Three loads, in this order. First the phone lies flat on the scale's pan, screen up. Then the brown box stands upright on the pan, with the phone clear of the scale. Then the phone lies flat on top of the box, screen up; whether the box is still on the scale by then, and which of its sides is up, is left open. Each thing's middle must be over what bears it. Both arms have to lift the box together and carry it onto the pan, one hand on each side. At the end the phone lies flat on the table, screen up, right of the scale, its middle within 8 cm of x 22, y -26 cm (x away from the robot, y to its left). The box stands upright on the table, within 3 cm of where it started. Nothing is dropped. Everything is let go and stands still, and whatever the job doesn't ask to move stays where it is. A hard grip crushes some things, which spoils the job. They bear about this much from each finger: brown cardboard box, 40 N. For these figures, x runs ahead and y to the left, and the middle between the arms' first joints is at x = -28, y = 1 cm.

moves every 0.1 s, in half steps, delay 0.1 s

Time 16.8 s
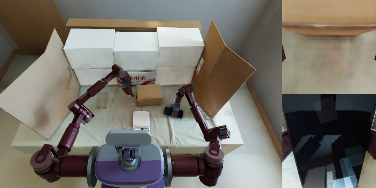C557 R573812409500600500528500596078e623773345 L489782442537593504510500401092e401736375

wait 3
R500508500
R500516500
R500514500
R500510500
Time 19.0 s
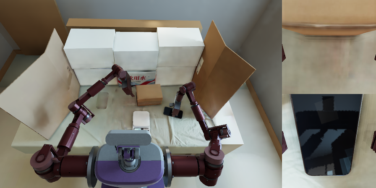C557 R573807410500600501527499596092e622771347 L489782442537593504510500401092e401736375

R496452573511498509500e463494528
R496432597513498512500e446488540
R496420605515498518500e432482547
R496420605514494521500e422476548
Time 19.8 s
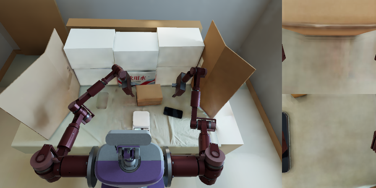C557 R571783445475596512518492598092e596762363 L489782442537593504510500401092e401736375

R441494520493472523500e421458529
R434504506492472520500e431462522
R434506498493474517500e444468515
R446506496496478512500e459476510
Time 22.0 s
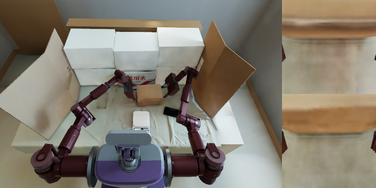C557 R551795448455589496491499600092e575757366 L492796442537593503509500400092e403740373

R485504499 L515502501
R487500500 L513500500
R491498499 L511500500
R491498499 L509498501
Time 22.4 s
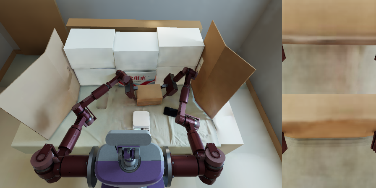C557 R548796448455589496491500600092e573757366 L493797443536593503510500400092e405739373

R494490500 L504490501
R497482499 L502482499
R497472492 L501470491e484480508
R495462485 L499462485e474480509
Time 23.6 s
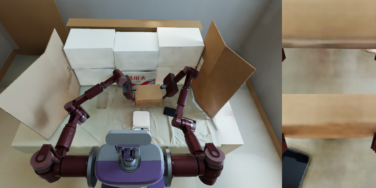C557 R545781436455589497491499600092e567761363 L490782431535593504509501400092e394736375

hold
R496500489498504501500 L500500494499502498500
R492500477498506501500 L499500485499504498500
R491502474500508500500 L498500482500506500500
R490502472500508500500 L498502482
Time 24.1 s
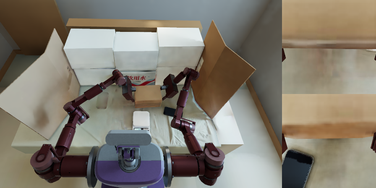C557 R544781433455589498494499600092e566763361 L490782429536593503507501400092e393737374

R490502472498506501500 L499502484499504498500
R491502474498506501500 L499502484499504498500
R493502479e506518485 L499500485
R493502479498506501500e507520485 L499500485499504498500
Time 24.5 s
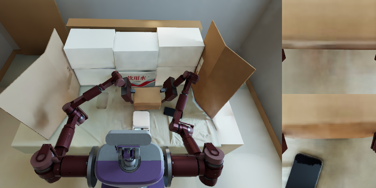C557 R543781427455589500497499600092e563767357 L488783426535594502503501400092e390739374

R493502475500506500500 L499500484
R493502473501506502500 L498500482500504500500
R491502474499506503500 L498502482500504500500
R491502474498506501500 L498502482499504498500
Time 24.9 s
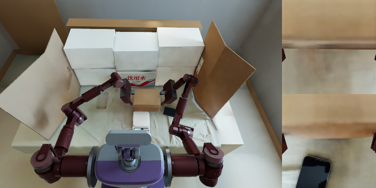C557 R542782422454589501501499600092e563772353 L487783423535594501499501400092e388740373

R490502472500506500500 L498502482499504498500
R493502479e512518485 L500500487
R493502481498506501500e517518488 L500500487497502499500
R493502475498506501500 L500500483497504499500
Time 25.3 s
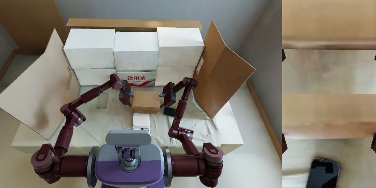C557 R541782417455589503504499600092e563775349 L486784419535594500496501400092e387741373

R493502473500506500500 L500500481500504500500
R493502473500506500500 L498500482500504500500
R491502474498506501500 L498502482499504498500
R491502474498506501500e511518482 L498502482499504498500
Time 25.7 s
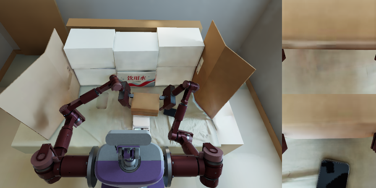C557 R540782411455589504508499600092e563778346 L485784416535594498492501400092e385742372

R493502481e518516485 L500500487
R493502481500506500500 L502500487499504498500
R491502475500508500500 L500500483
R491502474500506500500 L498500482499504498500
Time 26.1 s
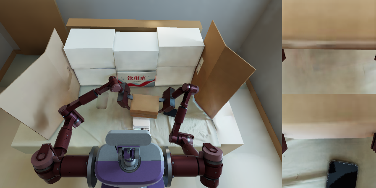C557 R539783406455589506512500599092e564782342 L484785413535594497488501401092e383743371

R491502474501506502500e512518481 L497502480497504499500
R491502474499506503500e517518481 L499502479497504499500
R493502473498506501500 L500500481500504500500
R493500481 L502500487
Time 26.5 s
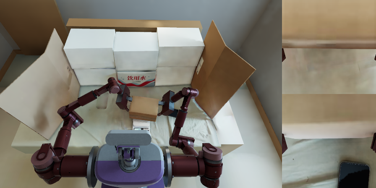C557 R537784400455589507515500599092e565785338 L483785409535594495485501401092e382745371

R493502481500506500500 L502500487499504498500
R491502475500508500500e515516482 L500500483
R491502474500506500500e521516482 L498500482499504498500
R493502475500506500500 L500502481497504499500
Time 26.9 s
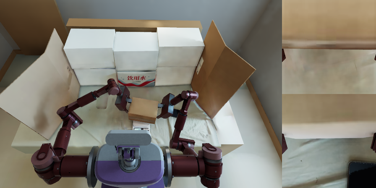C557 R536784395456589509519500598092e565787334 L482785406535594494481501402092e380746370

R492502477 L500502483497504499500
R491502480499504503500 L500500483
R492500482500506500500e519510489 L501500485500502500500
R495500487e528510495 L501500491
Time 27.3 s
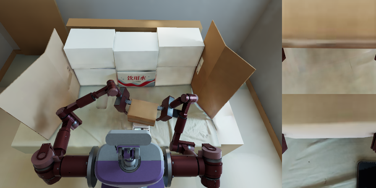C557 R535785390456589510522500598092e566790331 L481786403534594493478501402092e379746369

R497504491 L502504493
R495508491501504502500 L503506490499500498500
R495510491 L503508490
R495508493e527508493 L502508493497502499500
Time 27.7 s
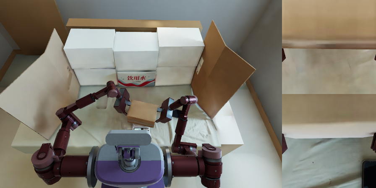C557 R534786388456589511524500597092e569791329 L481787401534594493477501403092e379747369

R496504495e535506498 L502506495
R499506496 L504504494
R499508498 L504506494
R501504497 L501504497
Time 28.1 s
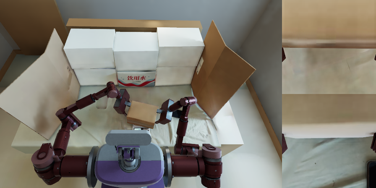C557 R534788387456589511525500597092e573793327 L481788400534594492475501403092e378748368

R504500499e533502503 L497500499
R504500501e542502506 L497500499
R506502500 L496500499
hold
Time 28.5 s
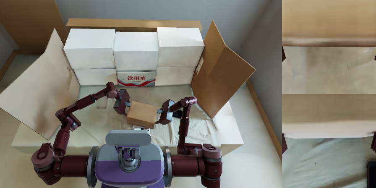C557 R534788386456589512525499597092e578793327 L481789400535593491476500403092e378749368

R504500499 L498500501
R504500499e538498506 L496500501
R504500499e548498509 L496500501
R506500500 L496500501
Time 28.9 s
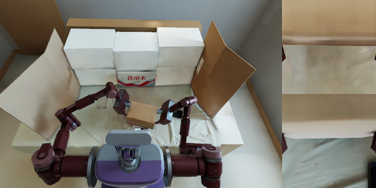C557 R534788386455589512525500597092e582793328 L480789400536593491476500403092e377749368

R506500498 L496500499
R506500498 L496500501
R504500499e541496507 L494500502
R504500499e549494508 L494500502
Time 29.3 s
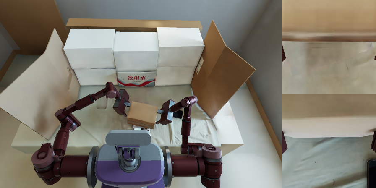C557 R535788386455589512525500597092e585793328 L480788400536593491476500403092e377749368

R508500499 L496500501
R506500500 L496500499
R504500501 L496500499
Re529494505
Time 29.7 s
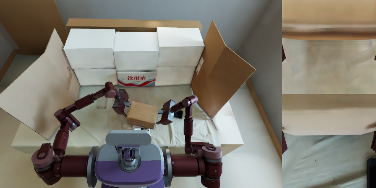C557 R536788386455589512524500597092e591792329 L479788400536593491476500403092e376749368

Re529494505
hold
hold
hold
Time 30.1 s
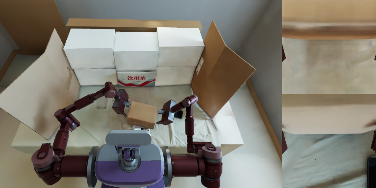C557 R537787386455589512524499597092e595792329 L479788400536593491476500403092e376749368

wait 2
R492500501 L508500499
R482500504 L518500496
R484500503 L518500496
R486500503e524490513 L512500498
R491498503e532488514 L509498497
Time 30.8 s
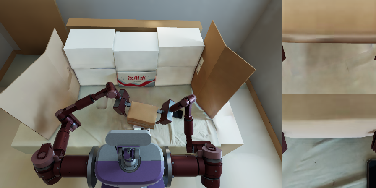C557 R534788386456589512525499597092e594791330 L481789400536593491476500403092e377749368

R494498502 L509496497
R496490501 L506490498
R498484501 L504484499
R501480515e527478529 L506478513
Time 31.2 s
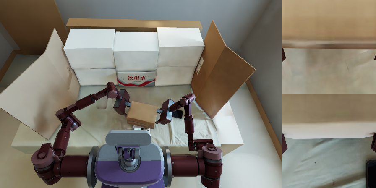C557 R534787387457589511524499597092e598789333 L481788400535593491476500403092e378748368

R504476528e535470539 L511476526
R508470542 L515472537
R511468549 L516466545
R505480528 L511478526
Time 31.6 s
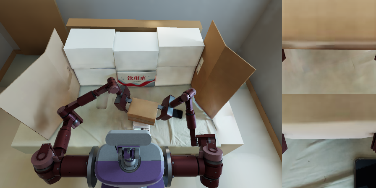C557 R536781393457589512524499597092e602784340 L482783406535593491476500403092e381744371

R498494507e511490509 L507494502
Re512494504 L504498499
L504498499
L504498499
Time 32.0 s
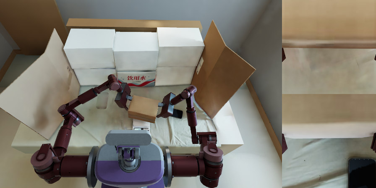C557 R536780395457589512524499597092e603782343 L483781409534593491476500403092e383741372

L504498499
L504500499
L504500499
L504498499
R502500512 L506500506
R503502522498498501500 L509502514499496498500
R503502527498496501500 L510502516500494500500
R504502528501496502500e526482514 L508504516500494500500
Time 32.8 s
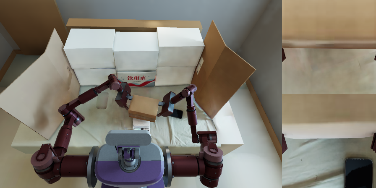C557 R537780398457589510523500597092e604781344 L484782411535593492477500403092e384741372

R505504528e532480512 L508502516
R507504527500498500500 L510502516499494498500
R504500518 L508502510
R502500518500498500500 L508502510
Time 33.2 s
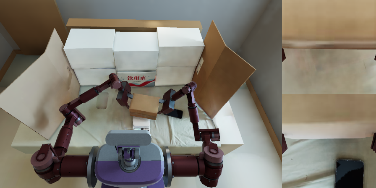C557 R538781404456589509520500598092e608778347 L485783414535593493481500402092e386741373

R502504525500496500500 L510502516500496500500
R503504527 L508502516500494500500
R505502526499496503500e513484512 L510502516499494498500
R505502528e513484512 L510502516
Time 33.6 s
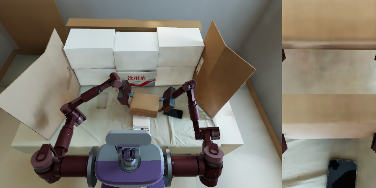C557 R539782409456589508516500599092e608775349 L485784418535593494484500401092e387740373

R505502528500498500500 L510502516499494498500
R501502516 L508500510
R502502518500498500500 L508502510
R504504524500496500500 L508502516500496500500
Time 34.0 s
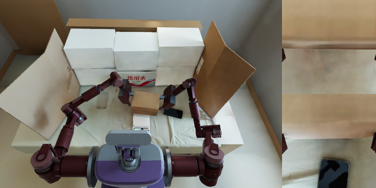C557 R541783413456589507514500599092e609773351 L486784421536593495486500401092e389740373

R503502527 L508502516500494500500
R503502527499496503500 L510504516500494500500
R505504526 L510504516499494498500
R505504528500496500500 L510502516499494498500
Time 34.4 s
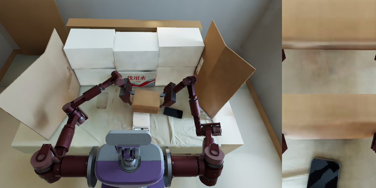C557 R542783419455589505510500599092e609771353 L488785424536593496490500401092e391739374

R501502516 L508500510
R501500516e484498508 L506500511
R502502525500498500500e481496511 L508502516500496500500
R501504527500494500500 L510502518500494500500
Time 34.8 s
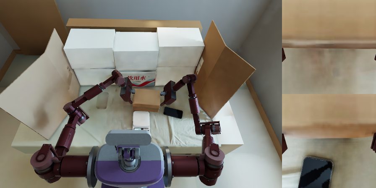C557 R543785423456590504508500600092e608769355 L488786427536593497492500400092e393738374

R503502527 L510502516499494498500
R505502526499496503500 L510504516499494498500
R505502526 L508504518
R501502516e484498508 L506500511500496500500
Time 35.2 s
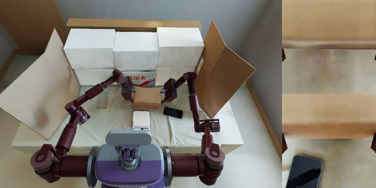C557 R544785429455589502504500600092e606767358 L490787431536593499496500400092e395737375

R501506515500498500500e479500505 L507504508
R501510521500496500500 L509510514500494500500
R502512525500496500500 L509512514499494498500
R502512525500496500500 L509512514499494498500
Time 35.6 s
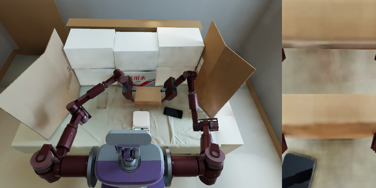C557 R545787434455589501502500600092e603765360 L491788434536593500499500400092e397737375

R502512523500496500500 L507512514500494500500
R503510520500496500500 L507510514500494500500
R503510522499496503500e478494510 L509510514499494498500
R502512525499496503500e474494509 L509512514499494498500
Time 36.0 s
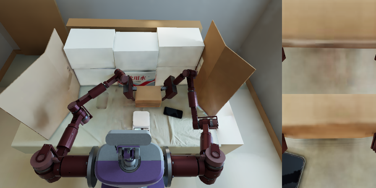C557 R546790439455589499498500600092e602763362 L492791438536593501502501400092e400737375

R502512523500496500500 L509512514
R502512523500496500500 L509512514500494500500
R502512523500496500500 L509512514500492500500
R503510520500496500500 L509510514500494500500
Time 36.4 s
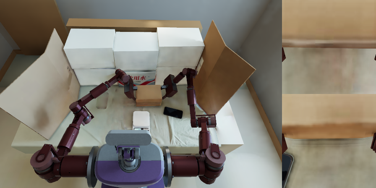C557 R547793444455589498495500600092e598760365 L493794441536593503506501400092e403737374

R502510518500496500500 L508510512499496498500
R500512517501496502500e477492508 L508512510499496498500
R499508509e476498504 L505510507e503490503
R497508503 L503508503e499490503
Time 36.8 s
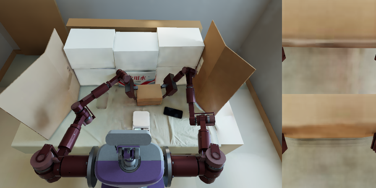C557 R548795447456590497492500600092e596758366 L494797443536593504508501400092e404737374

R503504501 L496504501
R509500501 L491502499
R513494502 L489494498
R518488502 L485488499
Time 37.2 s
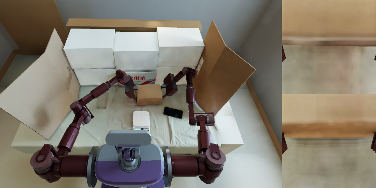C557 R548796448455589497492499600092e595758367 L493796443537593504508501400092e403735375

R520464502e493486509 L481464500
R520442502e490476514 L478442499
R531438504 L470436498
R538438506 L461438497
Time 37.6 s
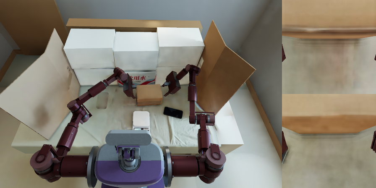C557 R552787448454589497491499600092e596755368 L490788442537593504508501400092e399733376

R524466502 L475466500
R507492502 L494492502
hold
hold
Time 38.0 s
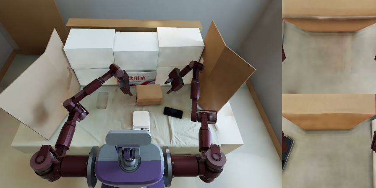C557 R556780449453588497492499600092e598751370 L485781443537593504508501400092e394731376

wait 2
R506502498499502496500e504500499
R519510489499508490500e514512491
R535522477499516484500e529528479
R544534463497522478500e544538468
R545544446497526473500e554546460
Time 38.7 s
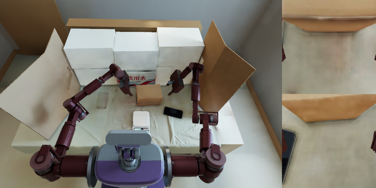C557 R561783445462592500501501600092e602755367 L485781443537593504508501400092e394731376

R541552431498524471500e557550451
R536562415498522469500e559546445
R530566403496520470500e559542444
R522566399495514474500e555536445
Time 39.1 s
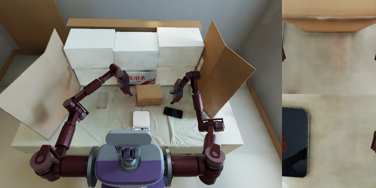C557 R569795429484599503520500598092e613765357 L485781443537593504508501400092e394731376

R518560405497510478500e548528449
R512546424499508484500e535520460
R505528454499504490500e519512476
R504510482e508504493
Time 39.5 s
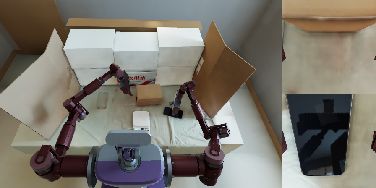C557 R572806412498600501527499596092e622770347 L485781443537593504508501400092e394731376

R501500496
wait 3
R500512500
R500524500
R500528500
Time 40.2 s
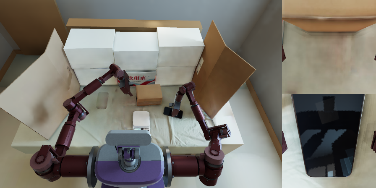C557 R573808410499600501527499596092e623771346 L485781443537593504508501400092e394731376

R499528498
R499518498
R500510500
R500508500
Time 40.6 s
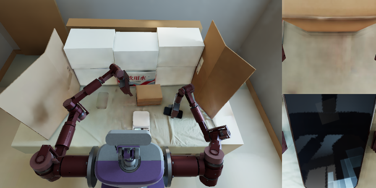C557 R572813410499600501528499596092e623773344 L485781443537593504508501400092e394731376

R500504500500498500478
R500502500500498500478
R500500500500500500493
R500500500500500500493
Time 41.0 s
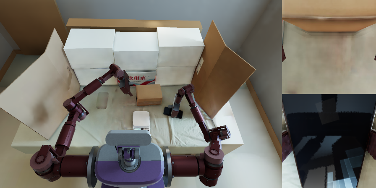C557 R572813410499600501527499596078e623773344 L485781443537593504508501400092e394731376

R502500499500500500493
R502490499
R500480500
R499458503
R501438502
R501422502
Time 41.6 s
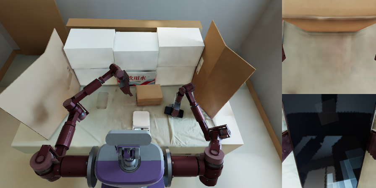C557 R573808409500600500527500596078e623771346 L485781443537593504508501400092e394731376

R498412501
R498422501
R499434503
R501464502
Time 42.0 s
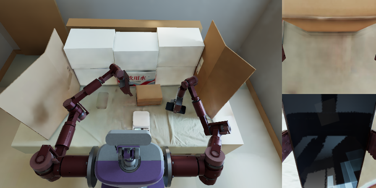C557 R574791410500600500527500596078e622765352 L485781443537593504508501400092e394731376

R500490500
hold
hold
hold
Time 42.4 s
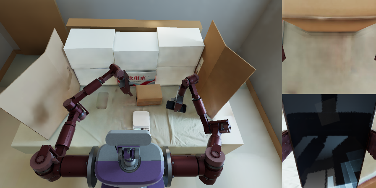C557 R573788410500600501527499596078e621763354 L485781443537593504508501400092e394731376

R496498508e495500504
R487490530505500502490e477498512
R471478557510498505490e455498522
R459470576513496506490e433494534
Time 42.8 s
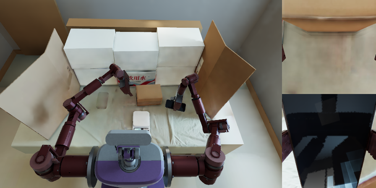C557 R571787414499600503527498596078e617763356 L485781443537593504508501400092e394731376

R449466585511496507490e416492538
R442466588511494507490e399486539
R432470585508492506490e390482536
R426478574503490503490e380476533
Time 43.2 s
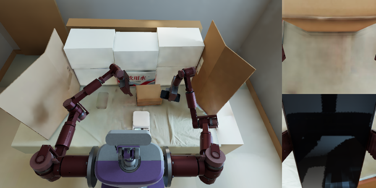C557 R561780432494599511523491597078e599761363 L485781443537593504508501400092e394731376

R423490559500484500490e379472523
R418500539495480498490e380470514
R414508521492478494490e386468506
R415514506491476493490e394468501
